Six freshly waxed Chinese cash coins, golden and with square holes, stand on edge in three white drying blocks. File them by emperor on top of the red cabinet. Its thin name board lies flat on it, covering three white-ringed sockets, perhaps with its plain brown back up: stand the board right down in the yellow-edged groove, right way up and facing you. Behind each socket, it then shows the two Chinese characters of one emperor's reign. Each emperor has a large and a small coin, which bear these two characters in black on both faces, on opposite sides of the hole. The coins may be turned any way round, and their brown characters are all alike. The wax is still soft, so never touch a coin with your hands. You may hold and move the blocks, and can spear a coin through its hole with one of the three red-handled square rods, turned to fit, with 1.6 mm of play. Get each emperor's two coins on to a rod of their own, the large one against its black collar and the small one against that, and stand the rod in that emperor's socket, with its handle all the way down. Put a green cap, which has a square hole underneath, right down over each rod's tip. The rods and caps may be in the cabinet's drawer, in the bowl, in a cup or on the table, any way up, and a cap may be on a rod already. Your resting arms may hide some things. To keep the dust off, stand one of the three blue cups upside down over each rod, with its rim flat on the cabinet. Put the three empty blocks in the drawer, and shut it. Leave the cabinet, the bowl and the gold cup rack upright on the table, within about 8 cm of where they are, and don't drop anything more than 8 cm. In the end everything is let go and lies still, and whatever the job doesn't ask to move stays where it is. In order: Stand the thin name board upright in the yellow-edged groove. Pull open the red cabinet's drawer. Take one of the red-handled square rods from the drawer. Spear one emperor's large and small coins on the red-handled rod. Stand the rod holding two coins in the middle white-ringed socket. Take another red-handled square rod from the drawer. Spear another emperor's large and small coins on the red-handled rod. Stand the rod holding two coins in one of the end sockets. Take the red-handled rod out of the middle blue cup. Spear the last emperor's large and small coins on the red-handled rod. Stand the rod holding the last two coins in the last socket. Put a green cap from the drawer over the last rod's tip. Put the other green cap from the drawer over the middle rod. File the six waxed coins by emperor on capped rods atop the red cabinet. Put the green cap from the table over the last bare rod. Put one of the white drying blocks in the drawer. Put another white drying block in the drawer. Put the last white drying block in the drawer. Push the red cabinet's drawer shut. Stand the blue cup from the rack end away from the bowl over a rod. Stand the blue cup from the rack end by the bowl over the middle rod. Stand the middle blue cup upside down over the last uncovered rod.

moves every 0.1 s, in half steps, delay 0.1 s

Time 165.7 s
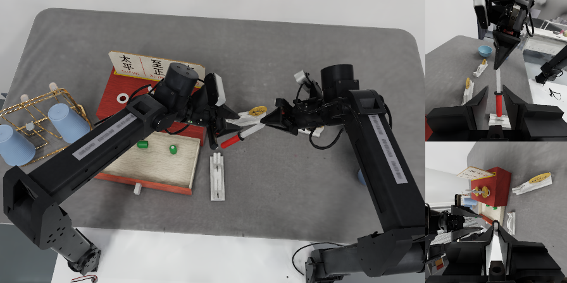C567 R532666334425564515565576498009 L520666332586551505515485402029

R498506502
R500504500
R500504500
R500504500
R500504500
R502504500
R502504500
R502504500
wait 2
L514510495500500502500
L525518491498498502500
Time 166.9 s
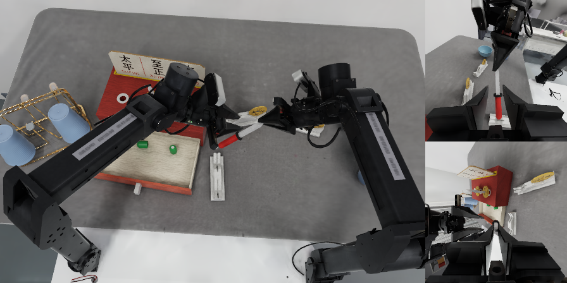C567 R532667334425564515565576498009 L520666332586551505515485402029

L527522492
L514514497
L512514503
L512514503
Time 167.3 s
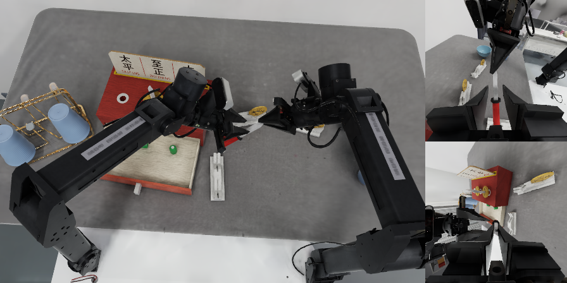C567 R532667334425564515565576498009 L524669331586551505515484402029

L514516501
L514510503
L514510503
L512510503
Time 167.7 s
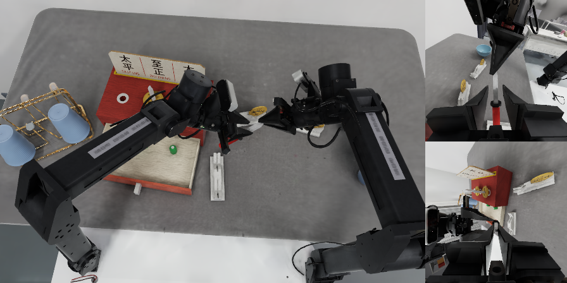C567 R532667334425564515565576498009 L527671331586551505515484402029

L512508503
L508504502502498502471
L504502502502498502471
L500502502500498502484
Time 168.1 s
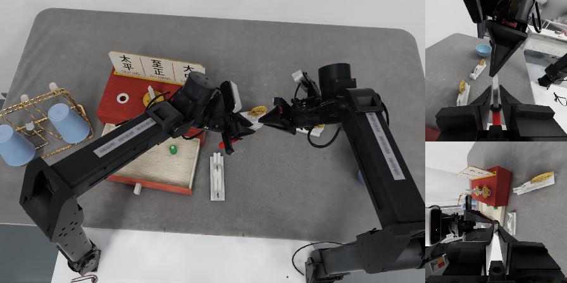C567 R532667334425564515565576498009 L528672331586551505515484402010

L500502502500498502490
L500502500500498502490
L500502502500498502490
hold
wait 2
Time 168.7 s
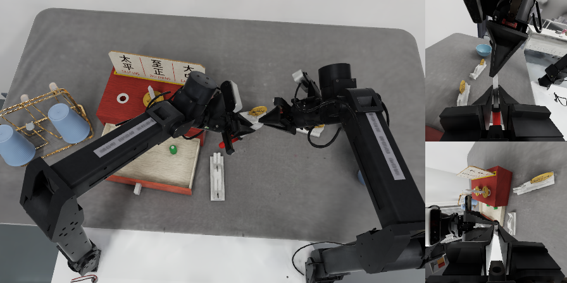C567 R532667334425564515565576498009 L528672331585552505516484402010

hold
R498500500498500500518
R498500500498500500518
R498498500500500500513
L500498496
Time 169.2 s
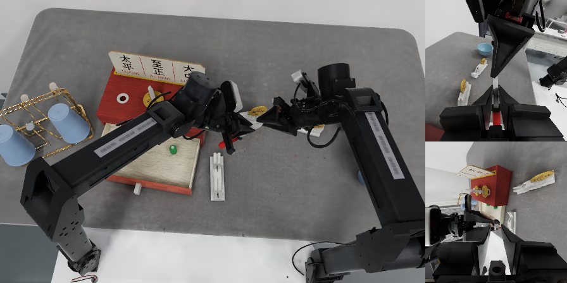C567 R532667334425564514565576497025 L528672332585553507517484403010

L500498498
hold
L500498496
hold
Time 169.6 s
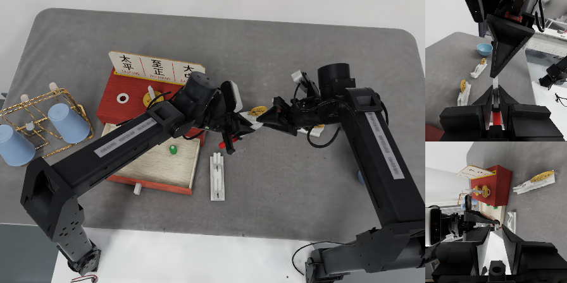C567 R532667334425564514565576497025 L528672332585552506517484403010

hold
R522482495
R543466491
R547462483500502498511 L498500504490490495490
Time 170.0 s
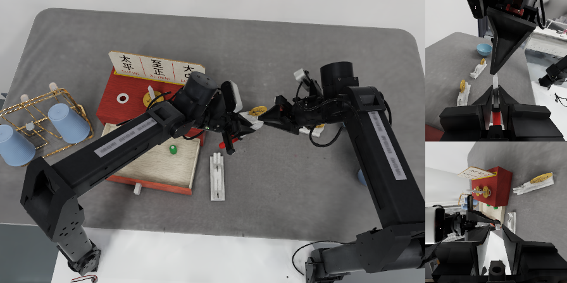C567 R536663334425565517565576498025 L528672332585552506516484403010

R539468478500502498511 L495500510479482491490
R516486471508508494507 L495500514471476488490
R496500466517514491500 L495498516471472486490
R482510467525520487500 L495498516471472486490
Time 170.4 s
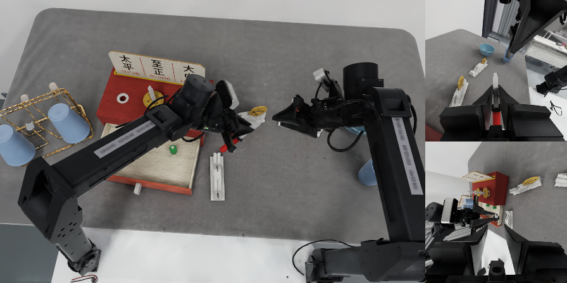C567 R540660328429566523568573499036 L528673333587548509527468409010

R478516475527524488500 L495496518471472486490
R475518476529528488500 L493496520471470486490
R475516478529528486500 L493498520471470486490
R477514479529530486500 L495498520471470486490
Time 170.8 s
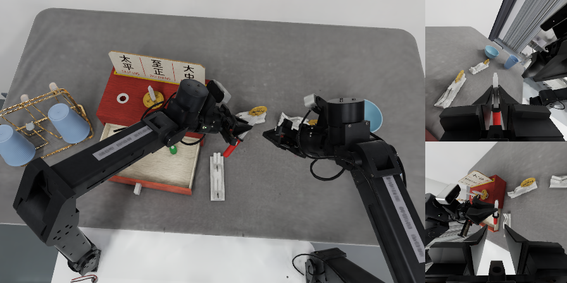C567 R533664319441566547576565503036 L527674335589542516539447425010

R479514479529530488500 L493498522471470488490
R481514479529532488500 L493498522471470488490
R481512479529532488500 L493498522473470486490
R494508492519524491500 L495498516483478491490
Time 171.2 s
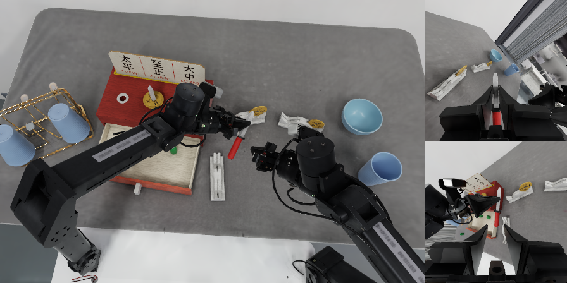C567 R527667313455561565581558503036 L525675338589540523546432443010

R496510498518522493500 L495496516483478491490
R488514495518520493500 L493496516481478491490
R490512495514516493500 L495498514484482493490
R499506510508512496500 L497498510492488496490
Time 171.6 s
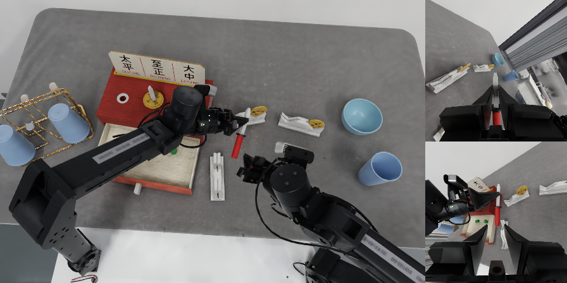C567 R525669312463557574584554501036 L525675339588539528548424455010

R501508518504508500500 L498498506500494498490
R497512518 L498498506
R497510516 L498496506
R495510514 L498496506
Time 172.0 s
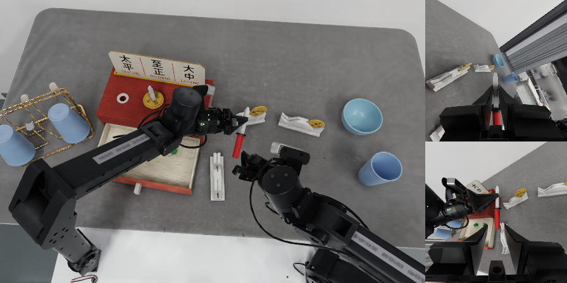C567 R524671315465555576584554499036 L524675340588538529548423457010

R495510512502500498500 L500496504
R495512512
R497508510
R500504506
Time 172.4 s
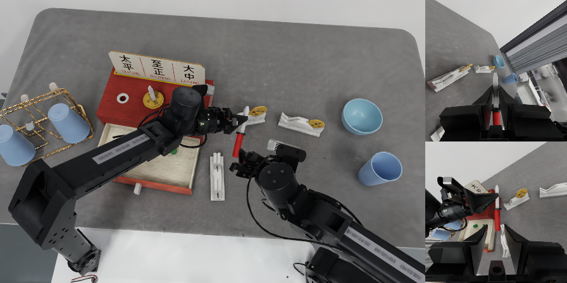C567 R523672316465555576584554499036 L524675340587538530548424457010

hold
hold
hold
hold
hold
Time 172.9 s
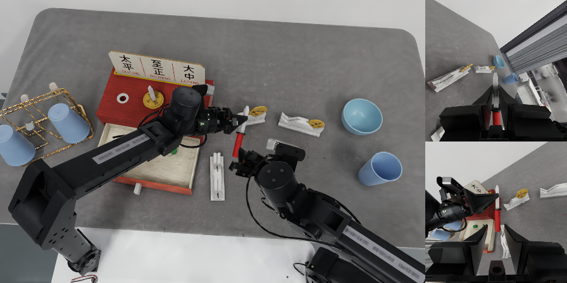C567 R523672317465555576584554500036 L524675340587538531548424457010

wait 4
R497512516500500498500
R494522530500500496500
R490524531500500494500
R493510518
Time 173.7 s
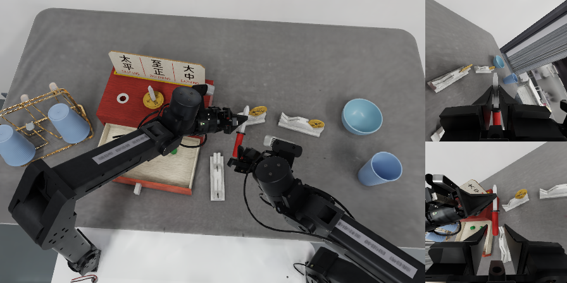C567 R523677321468557576586551499036 L524674340587538531548424457010

R493506514
R493506516
R491508515
R493508514
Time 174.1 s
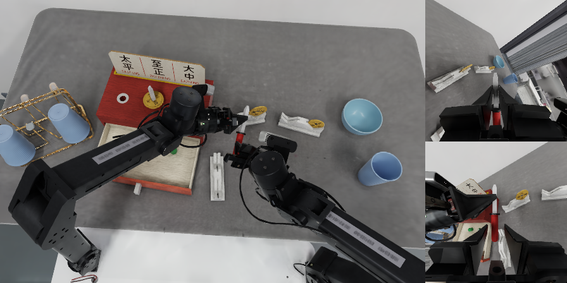C567 R522678324468557576586550499036 L524674340587538531548424457010

R493506512
R496504508
R496504508
R495506512
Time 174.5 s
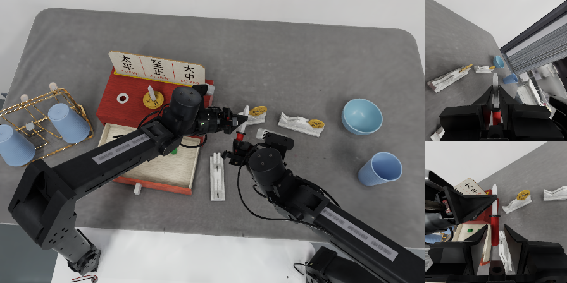C567 R521680326468556576586551499036 L524674340587538531548424457010

R495504510
R496500504502498500463
R498498500502498500463
R498498500500500500478
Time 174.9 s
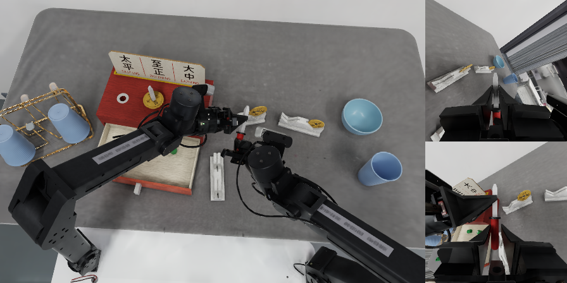C567 R520680327467556576586551500016 L524674340587538531548424456010

R502502500500500498484
R502502500500500498484
R502502500500500498484
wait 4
L500500500498500500518
L500502500498500500518
L500502498498500500514
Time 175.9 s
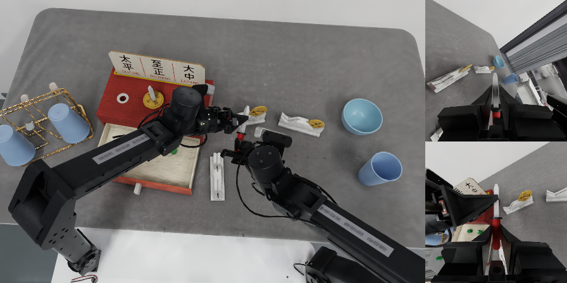C567 R521681327468557576587549500016 L524674340587538531548424456024

R498494502 L498504498
R496494502 L498504498
R496494500
R496494500 L498504498
R496496500
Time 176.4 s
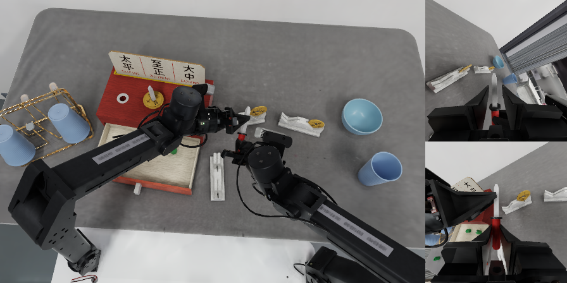C567 R521680327468556576587549500016 L524674340587538531548424457027

R496498500
L477492491
L453482483
R518522503491492491490 L439474482
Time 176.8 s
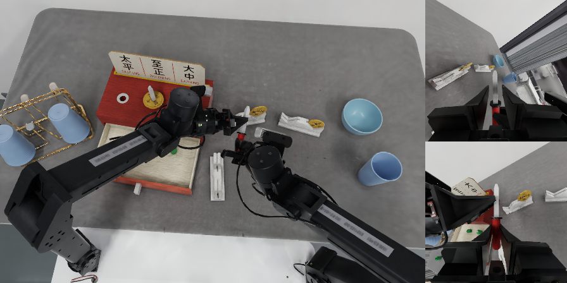C567 R520680327467556576587550501016 L520672338588538530548423458027

R538542506483484483490 L437476480
R550558507477480477490 L463490486
R548560503478476475490 L488498493
R548560503478474475490 L498506498
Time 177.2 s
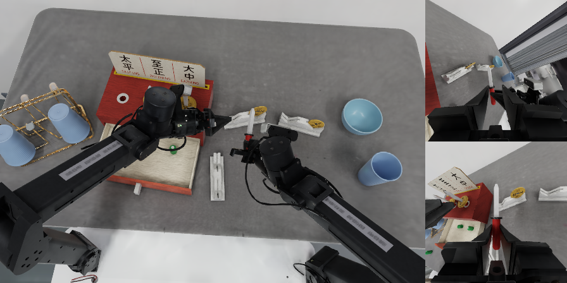C567 R529689329467568565591541503016 L512669336588537531548423458027

R548558503478474475490 L500504500
R548558503478474475490
R546556503478474475490
R528536500485482483490
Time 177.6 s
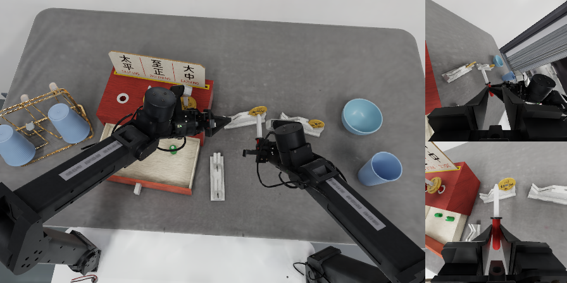C567 R539700330472583549596526512016 L512669336587538531548423457027

R524530497487484485490
R526530502487486487490
R530534500485486487490
R520524497489488491490
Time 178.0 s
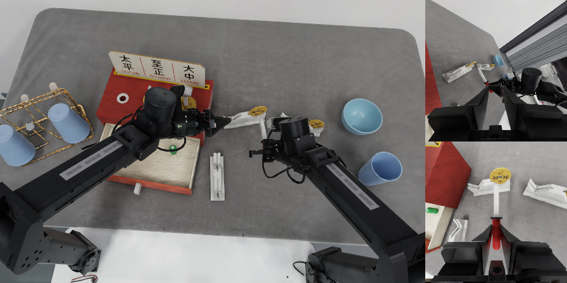C567 R544706331475588540597520517016 L512669336587538530548423457027

R510518505492492494490
R501514510496494498490
R501512510
R499508512498498500490
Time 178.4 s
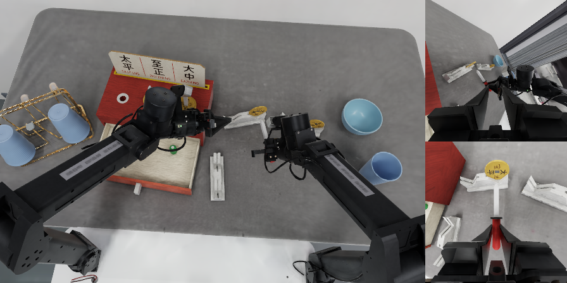C567 R545708333476589538596518519016 L512669336587538530548423457027

R499508514
R499510512498498498490
R501510512
R502506508
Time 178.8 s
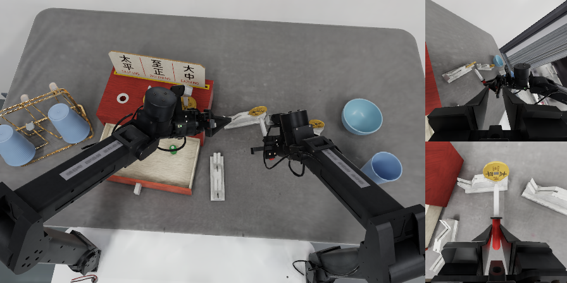C567 R545710335476590537596517520016 L512669336587538530548423457027

R502502502
hold
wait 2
R497500510
R495500520
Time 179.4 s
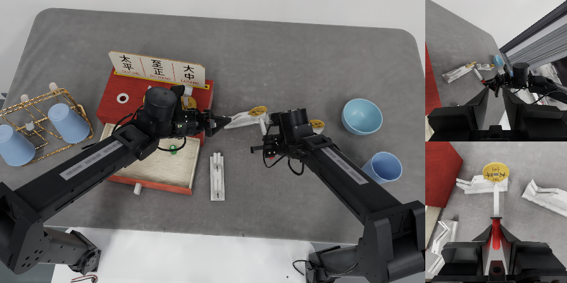C567 R544710336476590537596517520016 L512669336587538530548423457027

R495500524
R495502524
R495502522
R497502518
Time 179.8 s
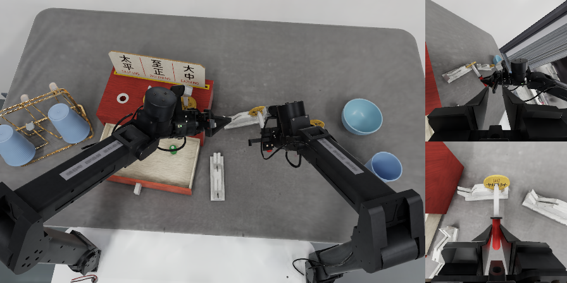C567 R543709342476590538596517520016 L512669336587538530548423457027

R495502522
R494500526
R497498520
R497498516
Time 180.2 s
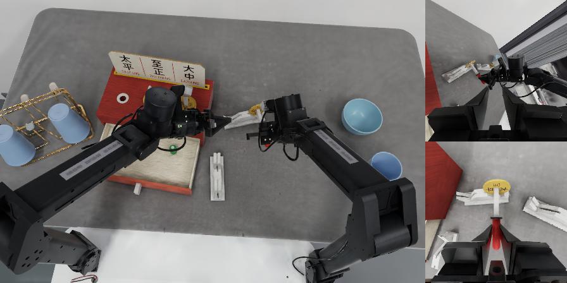C567 R542710346477590536597517520016 L512669336587538530548423457027

R497498516
R495498518
R495498518
R497500516
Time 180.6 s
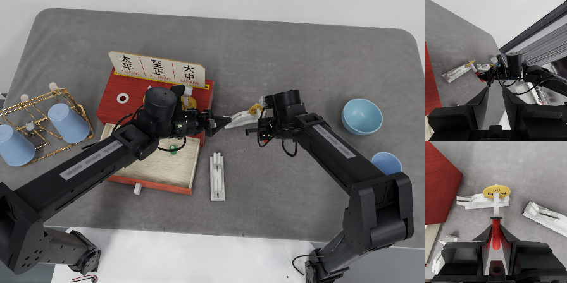C567 R541709349477590537597517520016 L512669336587538530548423457027

R497500514
R498500508
hold
hold
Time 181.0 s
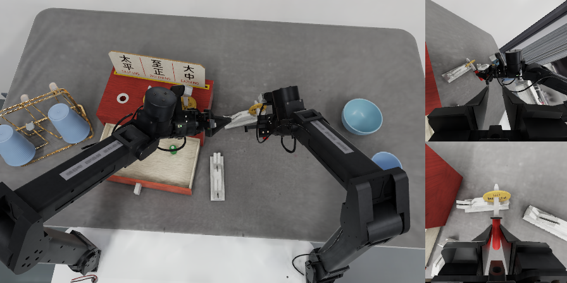C567 R541709350477590537597517520016 L512669336587538530548423457027

hold
R498474502506498502490
R500446500514498505490
R500444498528500508490
R500464494536500508490
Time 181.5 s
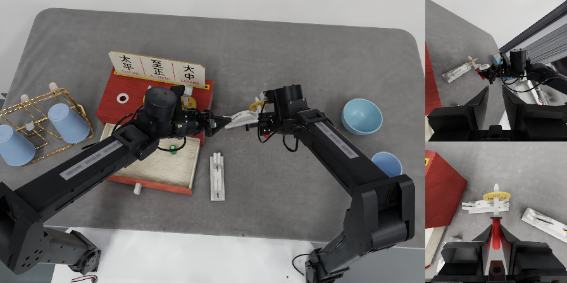C567 R541702350474585546596518522016 L512669336587538530548423457027

R500482494540500508490
R500478498546500509490
R500472502548500509490
R500470504547500511490
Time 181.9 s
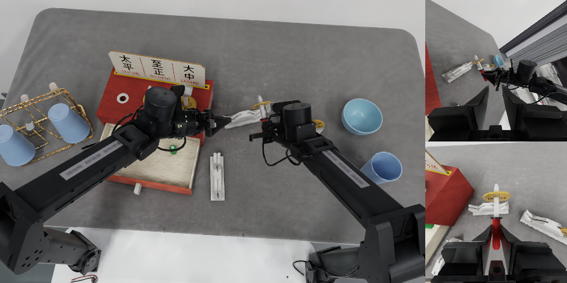C567 R542700347469569565595517527016 L512669336587538530548423457027

R514480493529508512490
R531490482511512515490
R548504471493518520490
R552514461483518521490
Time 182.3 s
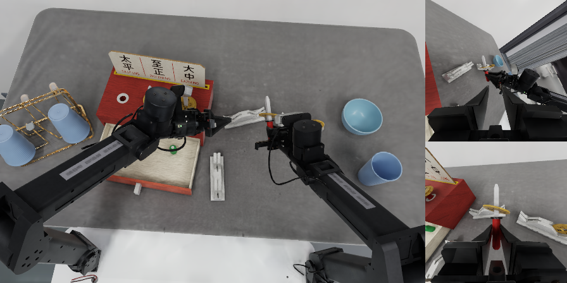C567 R549700343469563571595524520016 L512669336587538530548423457027

R553520455477518521490
R551524451473518520490
R551526451473518522490
R551524451473518522490
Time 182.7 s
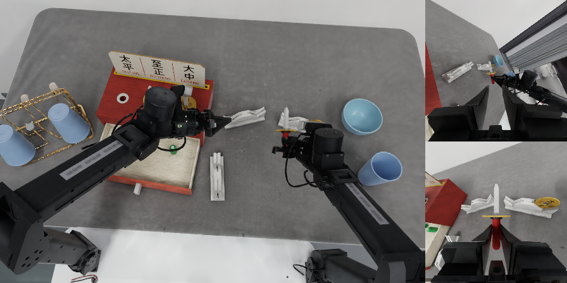C567 R560704335470570564593538502016 L512669336587538530548423457027

R551524451473518522490
R547524451475516520490
R528516466483510513490
R520512471485508511490
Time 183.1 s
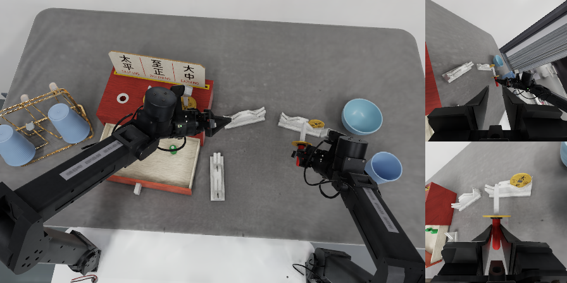C567 R569707328469576557588546486016 L512669336587538530548423457027

R522510473487508513490
R526510476487508511490
R517508481489506509490
R510506495496502508490
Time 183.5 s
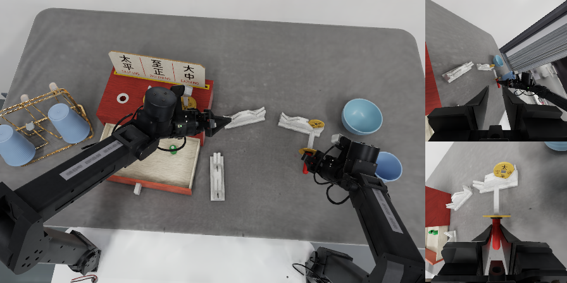C567 R573709324468578553584550477016 L512669336587538530548423457027

R506506504
R505504510500498504490
R505502514
R505502514500500502490
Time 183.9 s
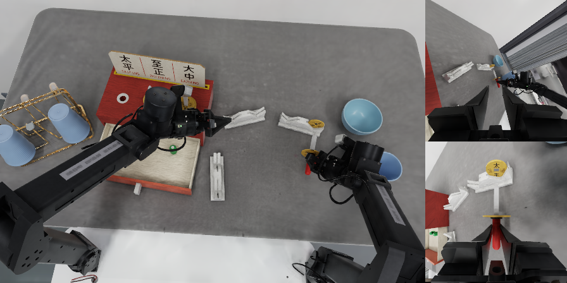C567 R575711325467579551582551475016 L512669336587538530548423457027

R503504512
R503502510
R502498506
R500496504
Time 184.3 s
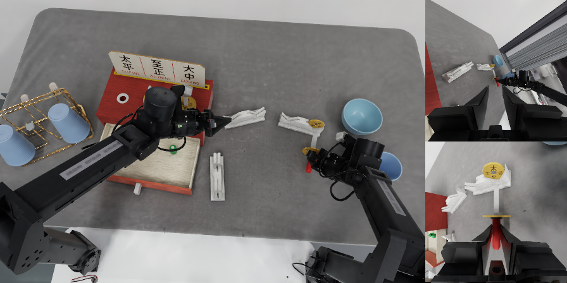C567 R576712327467579551582551475016 L512669336587538530548423457027

R498496502
R498498502
R498498502
R496498502
R496496500
R498498500
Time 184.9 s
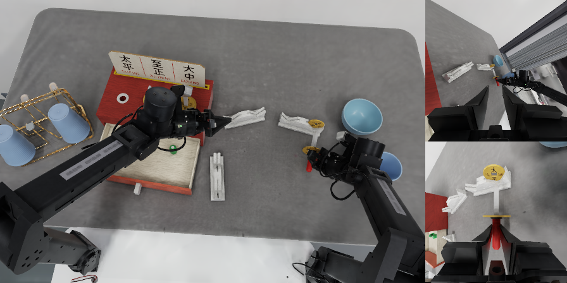C567 R576711327466579552582551475016 L512669336587538530548423457027

hold
hold
hold
R499500510
R501500522
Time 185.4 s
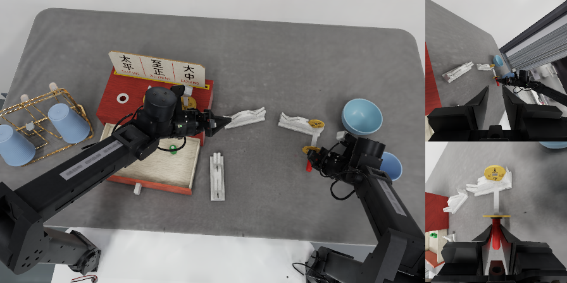C567 R576712328466579551582552476016 L512669336587538530548423457027

R504498530
R508496531
R508496527
R509496525
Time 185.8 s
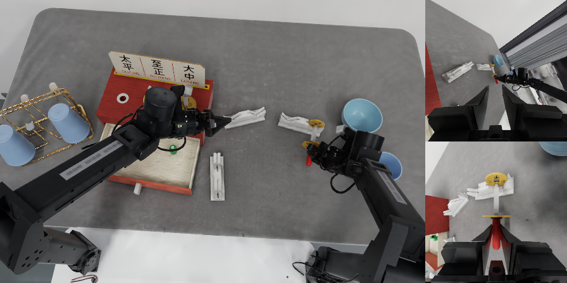C567 R577711333465578552582552476016 L512669336587538530548423457027

R508498529
R508498529
R507498520
R507498518
